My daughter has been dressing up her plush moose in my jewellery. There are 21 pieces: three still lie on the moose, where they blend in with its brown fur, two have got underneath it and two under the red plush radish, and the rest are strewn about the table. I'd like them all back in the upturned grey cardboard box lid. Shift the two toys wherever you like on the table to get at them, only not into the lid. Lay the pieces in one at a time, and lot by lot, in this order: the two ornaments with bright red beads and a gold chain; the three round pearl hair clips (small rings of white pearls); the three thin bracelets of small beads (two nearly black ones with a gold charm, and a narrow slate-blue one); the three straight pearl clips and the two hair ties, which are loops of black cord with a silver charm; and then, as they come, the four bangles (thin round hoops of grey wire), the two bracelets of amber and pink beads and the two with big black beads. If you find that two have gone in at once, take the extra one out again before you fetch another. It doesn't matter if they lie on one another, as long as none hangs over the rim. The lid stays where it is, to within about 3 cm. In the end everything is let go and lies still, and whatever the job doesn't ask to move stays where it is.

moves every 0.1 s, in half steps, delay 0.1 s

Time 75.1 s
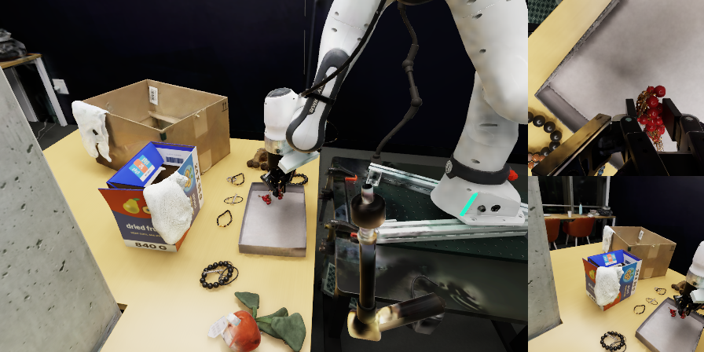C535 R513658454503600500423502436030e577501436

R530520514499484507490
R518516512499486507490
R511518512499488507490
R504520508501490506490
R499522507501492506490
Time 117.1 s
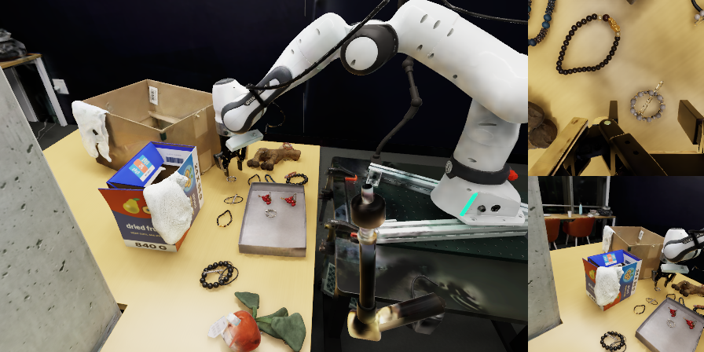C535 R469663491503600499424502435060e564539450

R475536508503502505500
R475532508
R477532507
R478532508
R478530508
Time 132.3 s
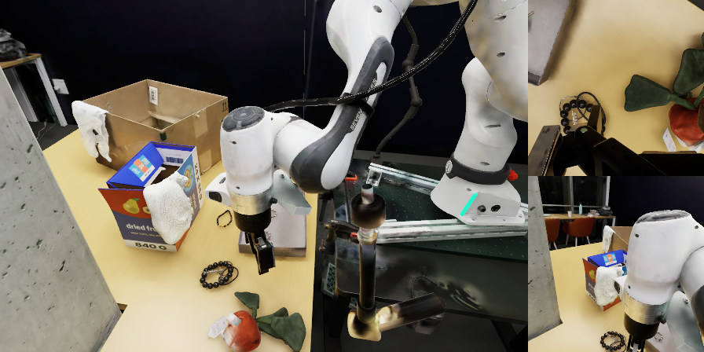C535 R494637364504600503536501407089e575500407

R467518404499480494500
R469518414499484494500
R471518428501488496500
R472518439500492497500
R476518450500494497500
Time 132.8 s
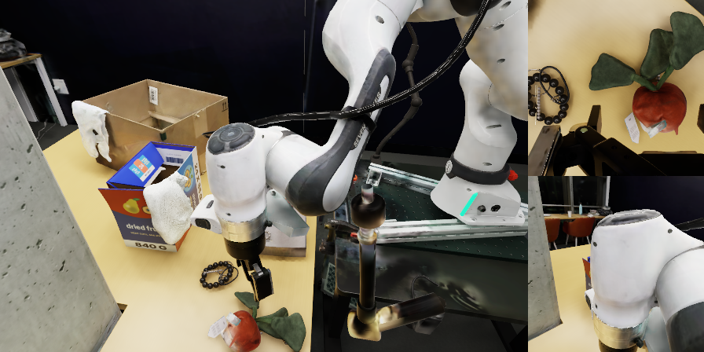C535 R492637349505600503544501410089e572505401

R480516461500496497500
R482516468
R484514469
R484514469
R485514467
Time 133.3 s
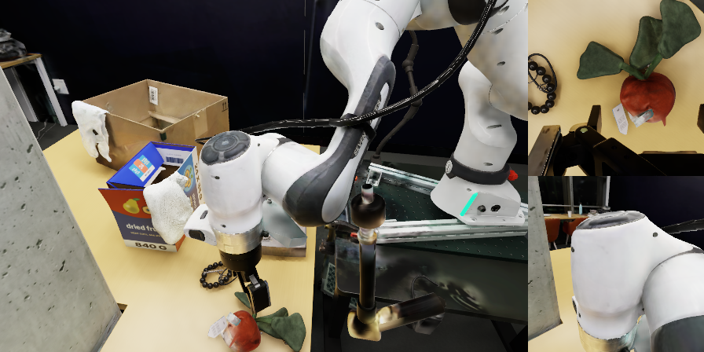C535 R490637343505600503546501411089e571508398

R487514469
R487514472
R488514477
R489514481
R491514485
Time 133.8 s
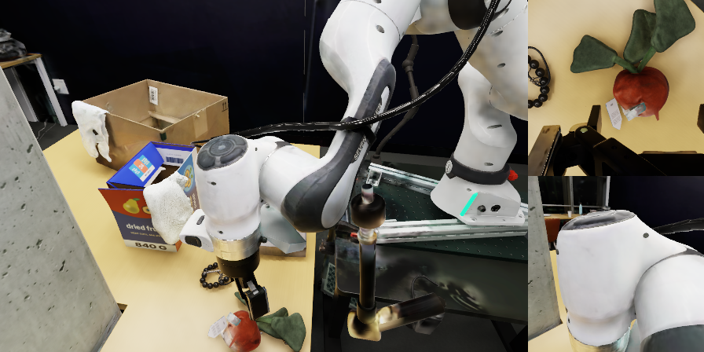C535 R489637340505600503547501412089e570510397

R492514488
R492514488
R492512488
R493510489
R495504493
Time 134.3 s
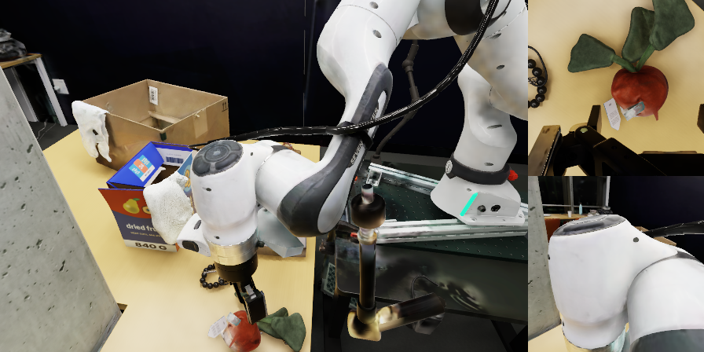C535 R489638339506600504547501412089e569512396

hold
hold
R502496501
R503496503
R503498503
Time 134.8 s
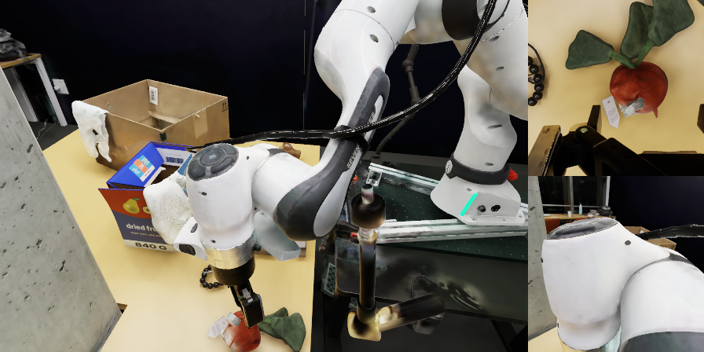C535 R488639338506600504546500411089e568513395

R503498503
R503498503
R503498503
R503498503
R503498503
R503498503
R503498503
R503498503
R503498503
R503498503
R503498503
R503498503
R500518500
R497538495
R495568493
R490592490
R484584487
R480584484
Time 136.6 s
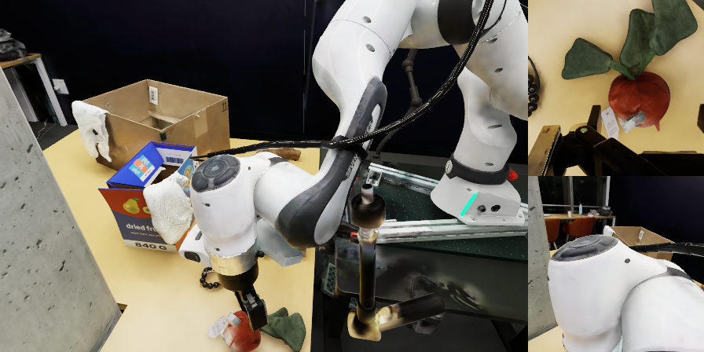C535 R490645339508600504546500411089e567516395

R474576484
R471562485
R471558485498498506500
R473554486499498507500
R472546487499498507500
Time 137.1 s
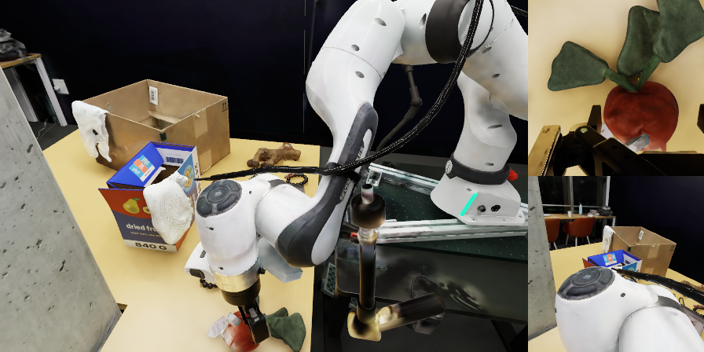C535 R491655339509599503546499411089e565522394

R473544489501498506500
R473542489501498506500
R473538489499498507500
R476536488499498507500
R478536490499498507500
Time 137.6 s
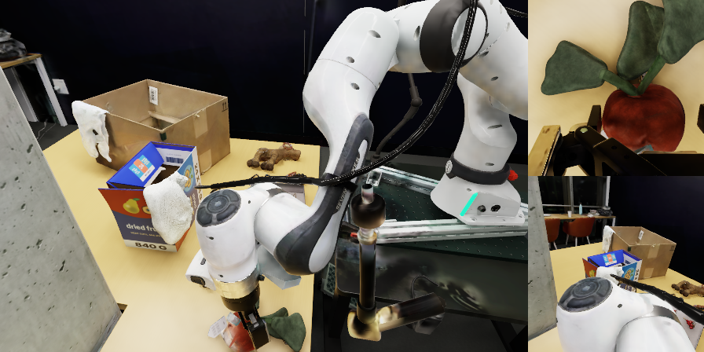C535 R491660339510599503546498411089e564525393

R479534491499498507500
R481532492501498508500
R479528491502498507500
R479526491501498506500
R479522491501498506500
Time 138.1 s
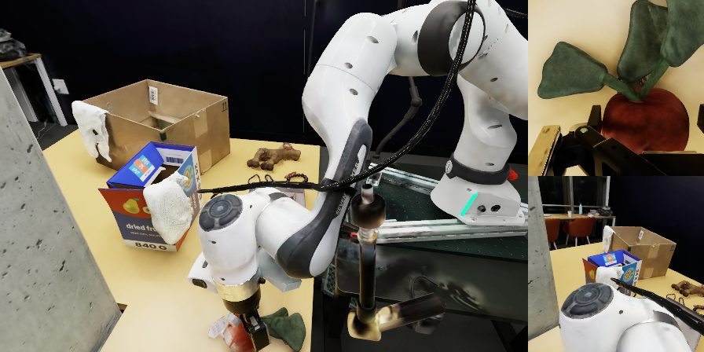C535 R491662339510599503546498411089e563526393

R476520491499498507500
R476520491499498507500
R476520491499498507500
R481520492
R488516493
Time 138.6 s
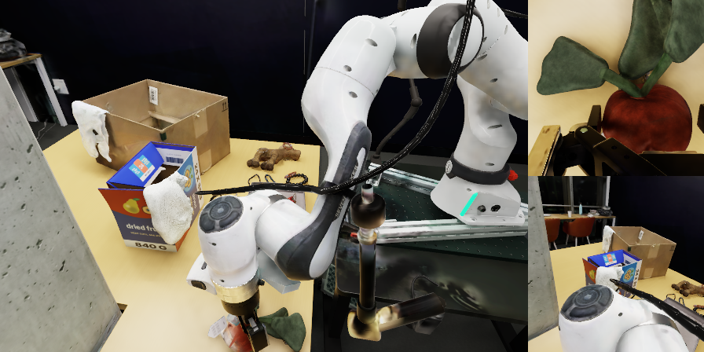C535 R490663339508600503547499412089e563527392

R492508494
R497502497
R498496499
R500494503
R503496503
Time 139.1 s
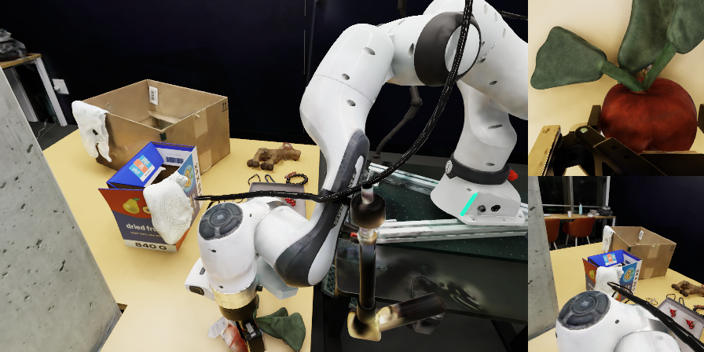C535 R488665337506600503547500412089e563530392

R505496504
R505496504
R505496504
R505496504
R505496504
R505496504
R505496504
R505496504
R505496504
R505496504
R503496503
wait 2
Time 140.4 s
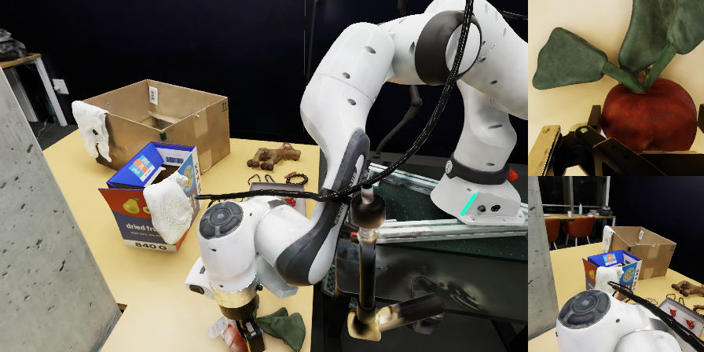C535 R489665338506600503547500412089e563529392

hold
hold
R500502500501500498460
R500502500500500500460
R500502500500500500460
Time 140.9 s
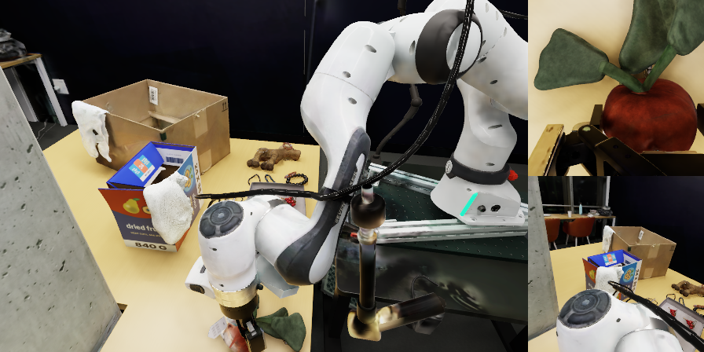C535 R489664338506600503547500412081e563529392

R501502498501500498460
R503506500501500498460
R503504500501500498460
R501504498501500498460
R501504498
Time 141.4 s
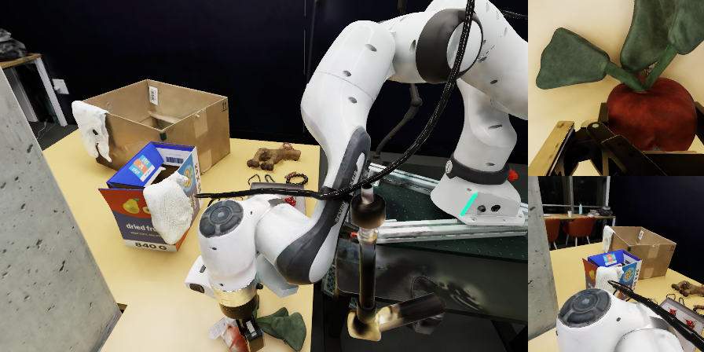C535 R489664338506600503547500412075e563529392

R501504498
R500504497
R500504497
R500504497
R500504497
R498504496
R497504497
R497504497
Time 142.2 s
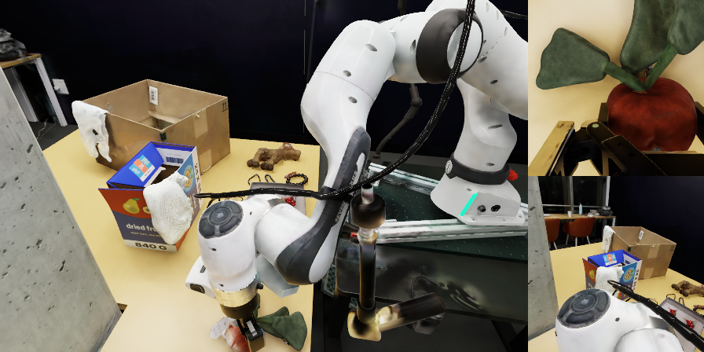C535 R489664338507600504547500412075e563529392

R497504497
R497504497
R497504497
R492486494
R488468490
R486460486499486502490
R484454485497470500490
R483454486497454500490
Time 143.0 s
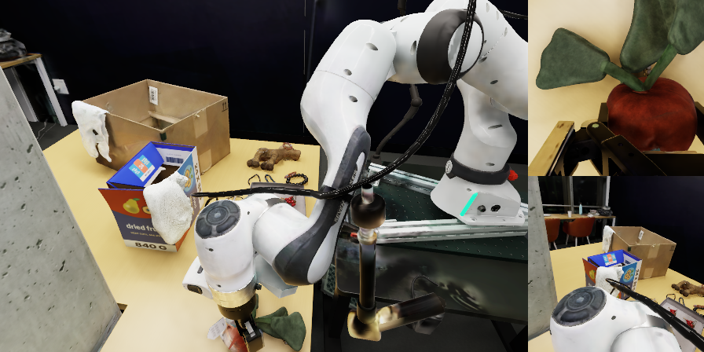C535 R488663337507600504549500413075e563529391

R480456489497446500490
R478460490500444500490
R476464491498442499490
R473468489497442500490
R472474487496440499490
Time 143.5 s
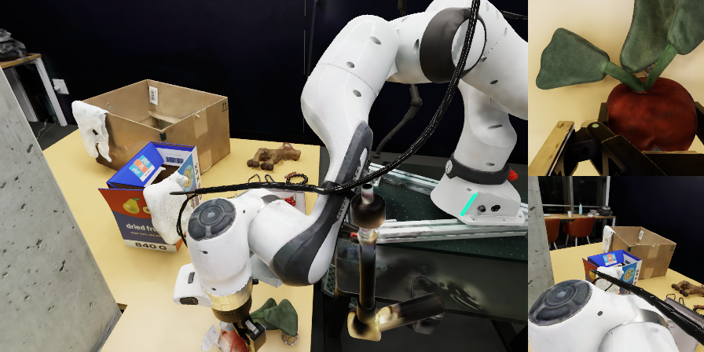C535 R486658334505600507571501429075e563529391

R470480486496440499490
R470482486496440499490
R467486484496442499490
R468486482496442499490
R467488481496442499490
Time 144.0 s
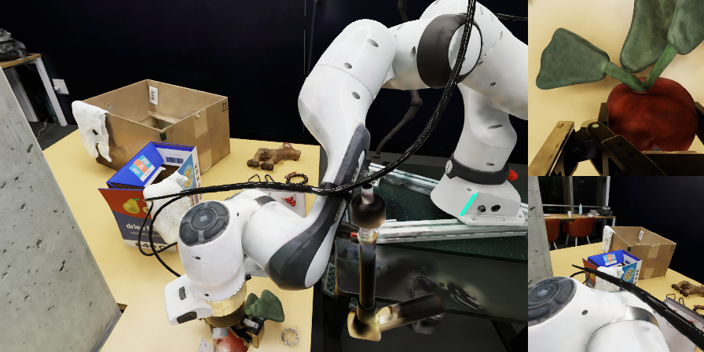C535 R482656331503600508592500461075e562532390

R467488481496440499490
R467490481496440499490
R467492481496440499490
R465494480497440500490
R465496480497440500490
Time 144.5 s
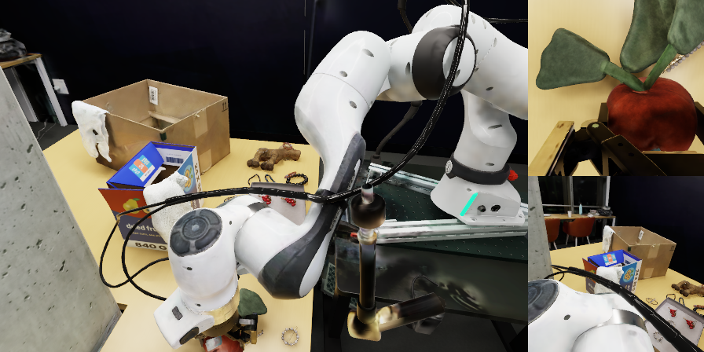C535 R478657328501600508600499495075e562537389

R467498481497442500490
R468500479497442500490
R468504479497440500490
R471506479497440500490
R472508480497454500490
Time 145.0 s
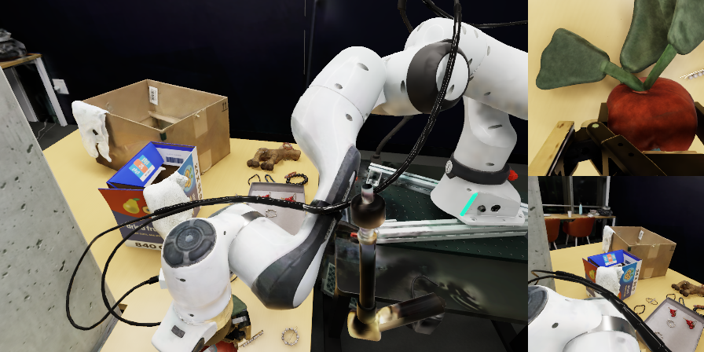C535 R475659326499600508596499529075e561544388

R474508481497468500490
R477506484497478500490
R479500485496484502490
R480498486496490502490
R480498489496492502490
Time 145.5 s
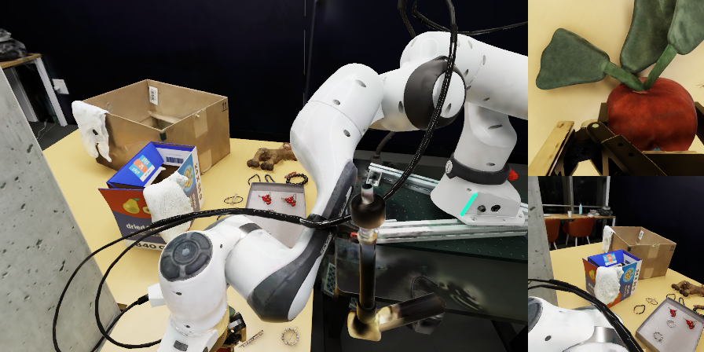C535 R473663324498600508590498544075e561550386

R482496491496494502490
R485498490497494500490
R489500491497494500490
R491500492497494500514
R492498494497492500514
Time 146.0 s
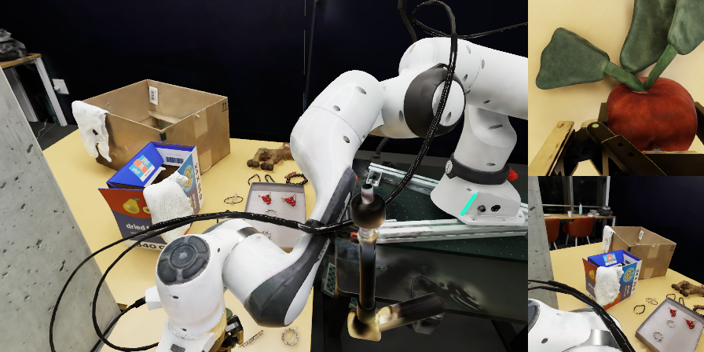C535 R471664323498600508590499544075e562553385

R492498494497492500514
R492494494497494500508
R489488494497494500500
R488484493496494502500
R489484494497494500500
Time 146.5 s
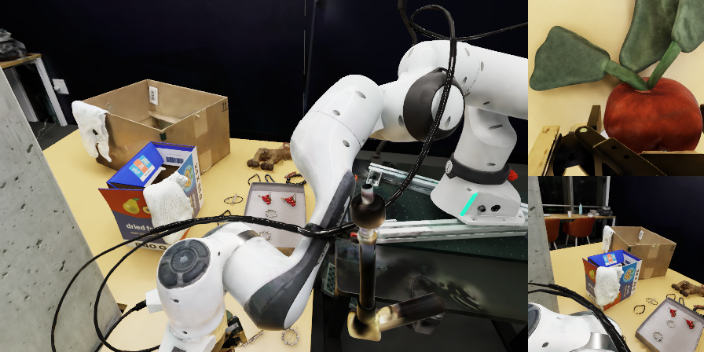C535 R471666323498600508589499545089e562555384

R495490496
R500494497
hold
hold
hold
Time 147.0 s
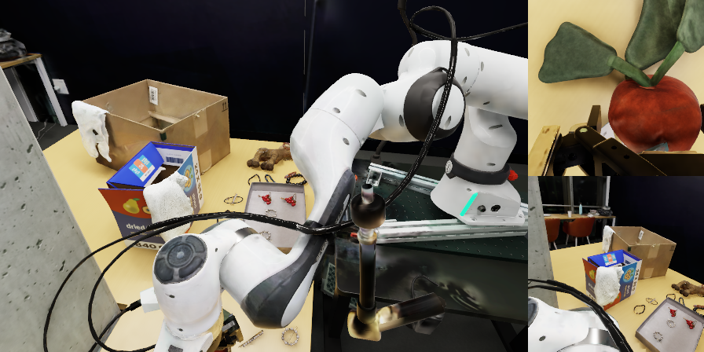C535 R470664322497600507588499547089e562554384

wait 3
R502480501498506499500
R502458501498510499500
R502424501497526500500
R503396503497540500500
R522388518497552497470
R542392531497556497470
R567424554498556496473
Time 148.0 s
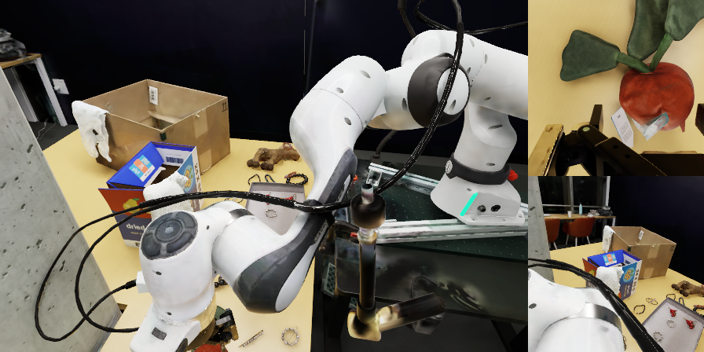C535 R468652320497600504595502531081e562547386

R589456572500556497483
R582480567500544497492
R592492571498544499500
R596492575500546500500
R582490567499540502500
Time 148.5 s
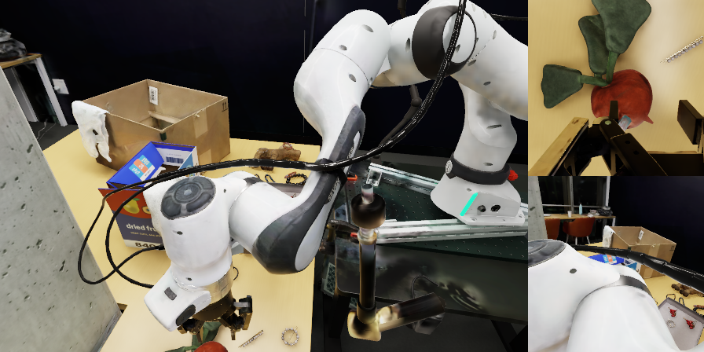C535 R478646327501600502600499503059e562529394

R586486572500542503500
R587482573500546503500
R578482566500540503500
R575484566500536503500
R569486561499534504500
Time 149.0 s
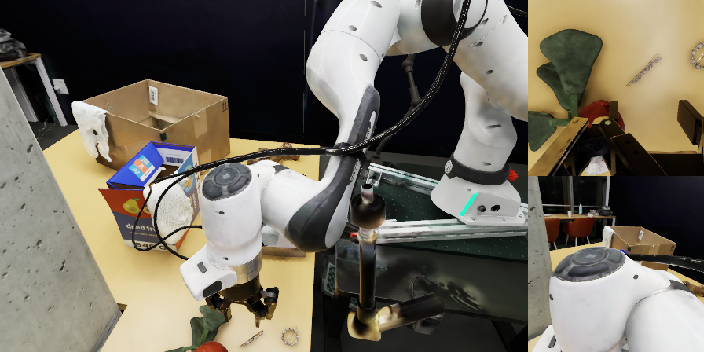C535 R489646336502600501598498479059e565517400

R563488556499530504500
R557488551499528504500
R549486542500522503500
R536492535500516503500
R527496527499512504500
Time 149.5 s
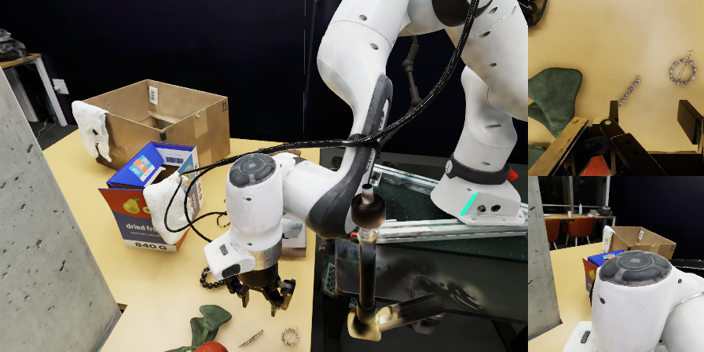C535 R497647342502600501594498466059e568511403

R522502523499508504500
R519506521499508504500
R518508519499506504500
R516508518499506504500
R513504516499506504500
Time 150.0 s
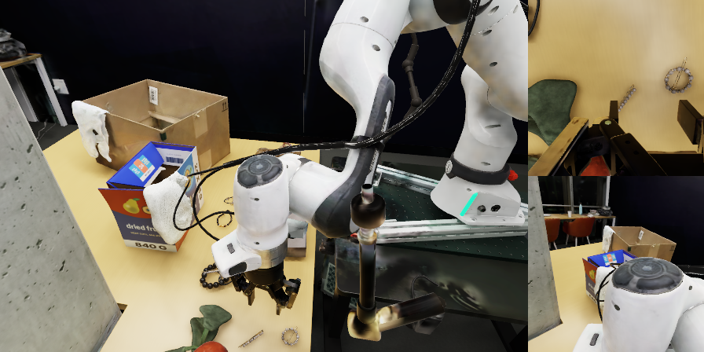C535 R500649344502600500593498464059e569510403

R510500513499506504500
R508496512499506504500
R507494511499504504500
R507494511
R507492511
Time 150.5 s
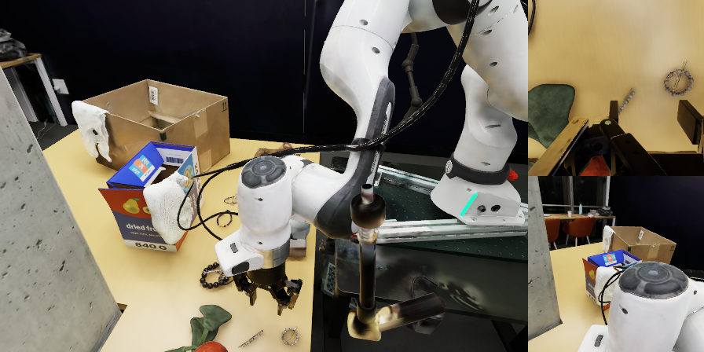C535 R501650345501600499593498463059e569509403

R505490507
R502492504
R502496501
hold
hold
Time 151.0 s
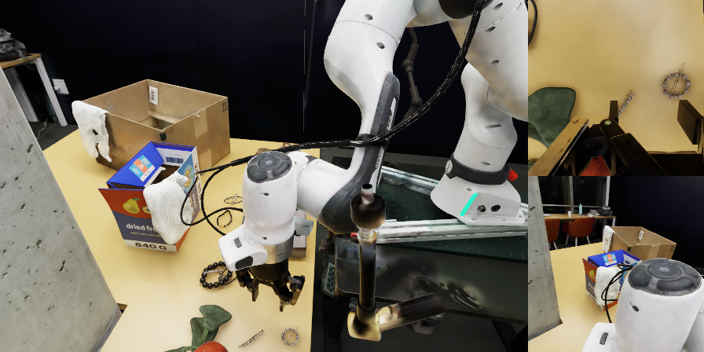C535 R502649346500600500593499462059e570507403

R497504497
R496504499
R496504499
R496504499
R497504497
R497504497
R497504497
R497504497
R497504497
R497504497
R497504497
R497502497
R495502496
R497500497
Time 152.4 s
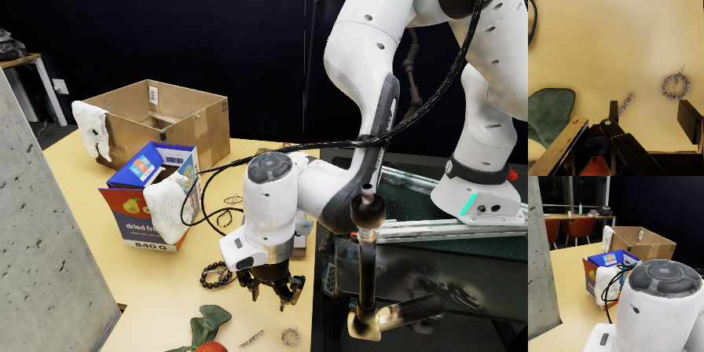C535 R502649346500600500593500462059e570508403

hold
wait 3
R518504491500502500500
R535508482
R555526473501506498500
R573540467501508498500
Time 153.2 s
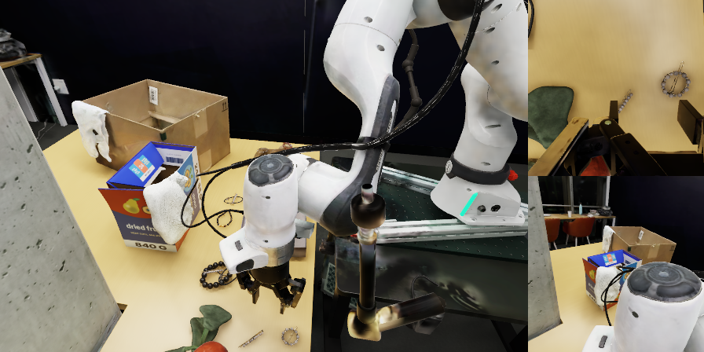C535 R503650344500600499592500462059e570508403

R562536478500508500500
R548544488502506501500
R535548498502508501500
R522538505502506501500
R517538504
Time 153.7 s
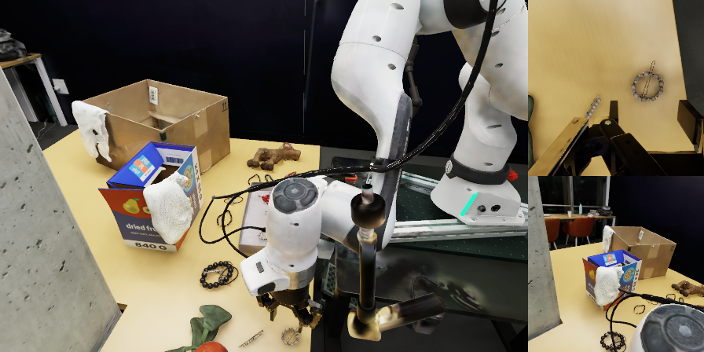C535 R512658339501600500591499458059e570510398

R512538504500504500500
R509528505
R506528502
R502526501
R500520500
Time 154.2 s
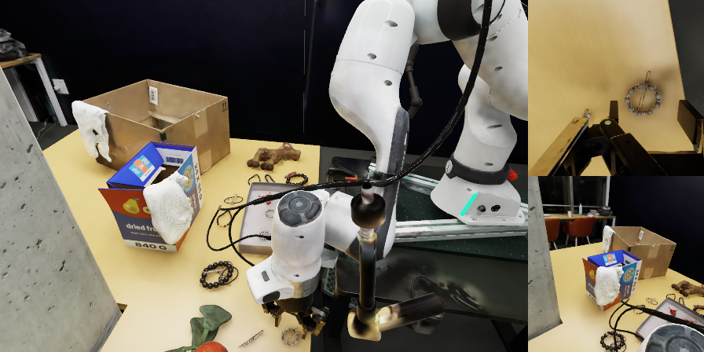C535 R514664340501600499590499456059e568514396

R498518499
R497518500
R497514500
R497514500
R497514500
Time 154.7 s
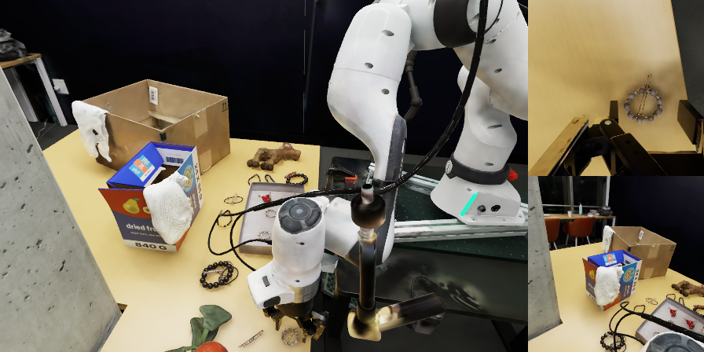C535 R514667339501600499590499456059e567516395

R499514502
R499514502
R499512502
R497510500
R496508502
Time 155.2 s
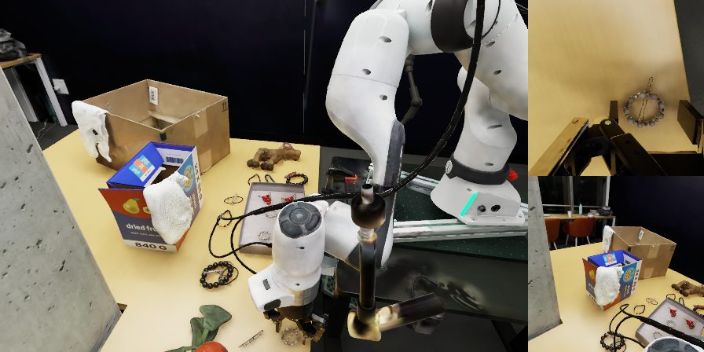C535 R514669339501600499590498456059e566518395

R496506502
R496504502
R499504502
hold
hold
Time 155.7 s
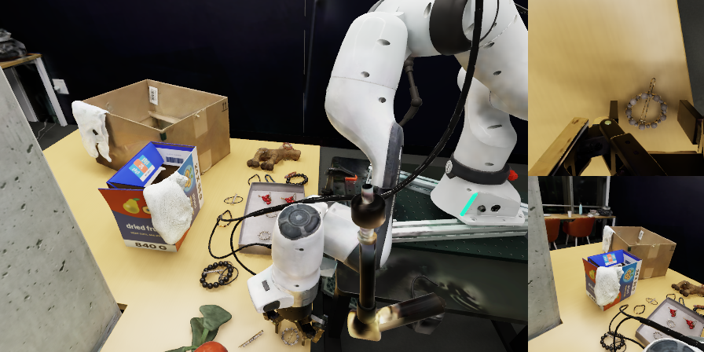C535 R514670339501600499590499456059e566518395

hold
hold
hold
hold
hold
R500500500500500500460
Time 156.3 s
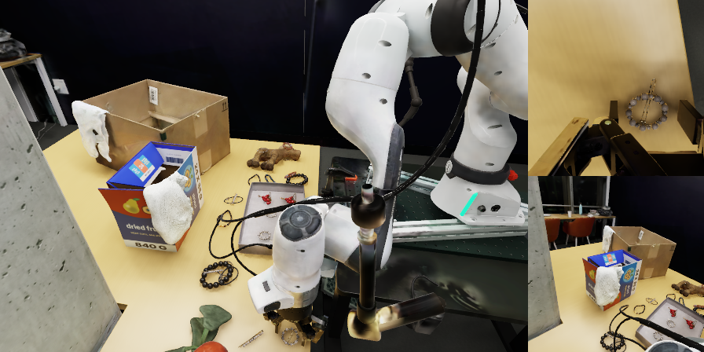C535 R514671339501600500590499456059e566518394

R500500500500500500460
R500500500500500500460
R500500500500500500460
R500500500500500500462
R500500500500500500463
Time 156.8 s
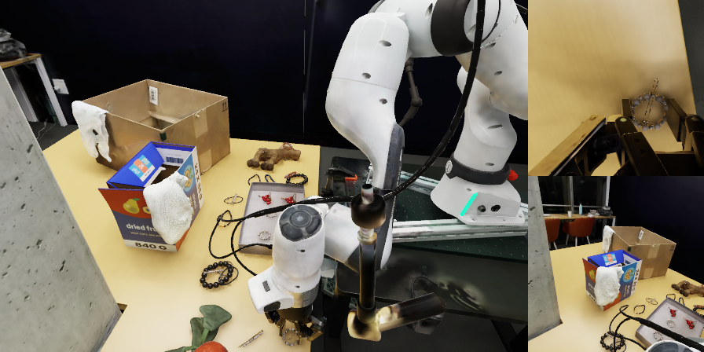C535 R514671339501600500590499456038e566518394

R500500500500500500463
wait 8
R499482504
R499464507
R501430524
R502398542
R510394570
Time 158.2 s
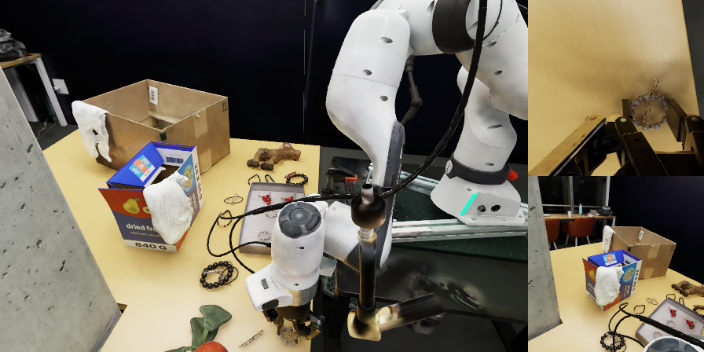C535 R513669339500600500590500456038e567518394

R520402593
R530420606502496494490
R536444611503494493490
R537462610501494493490
R536472609501494493490
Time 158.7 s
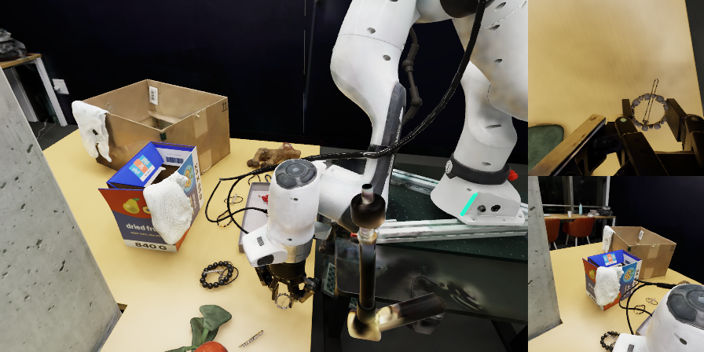C535 R510656354498600500589502455038e571506404

R532478575499494494490
R528480574498494496490
R524480576497494497490
R524480589497494497490
R519480572498494499490
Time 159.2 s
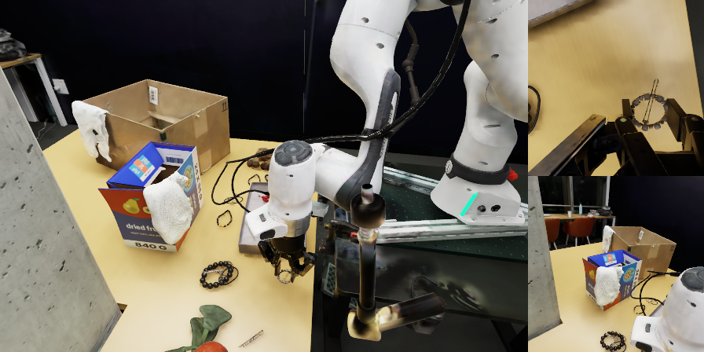C535 R512655370500600501590501456038e573502411

R520480578498494499490
R519480582498494499490
R520482593498492499490
R518482573498494499490
R517482578497494500490
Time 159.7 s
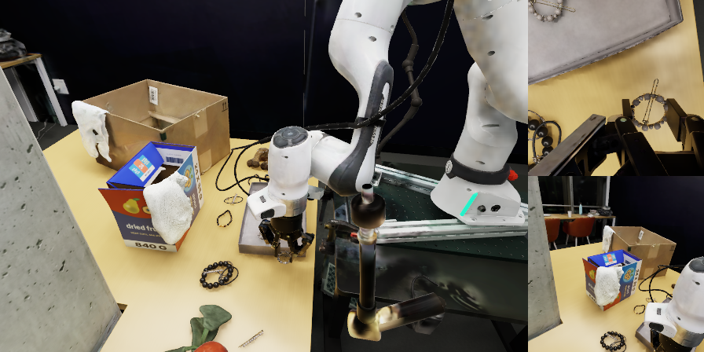C535 R512655384501600501590500457038e575500418

R518482579499494502490
R518482592500492500490
R519482572500492500490
R518494573500492500490
R517506575500492500490
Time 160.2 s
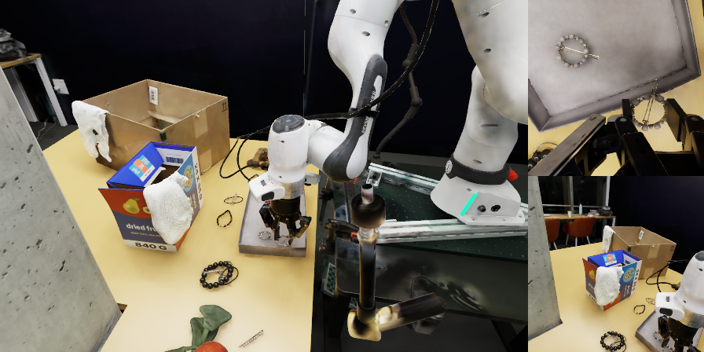C535 R513655398501600501590500457038e576499425

R517516583500492500490
R515530574497494500490
R513540557496494499490
R513546538496494499490
R509536520496494499490
